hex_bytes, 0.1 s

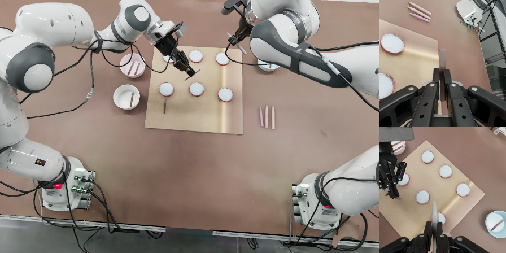R 166 826 589, -19 96 21, 73 -1 69, 10. L 10 982 549, 64 54 -54, -12 -63 -77, 7. Camera 1206, 1 95 32, 100 -1 0

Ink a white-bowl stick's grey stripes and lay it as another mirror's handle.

800800800800800800FFE7E17DF85586B7B8748FFF
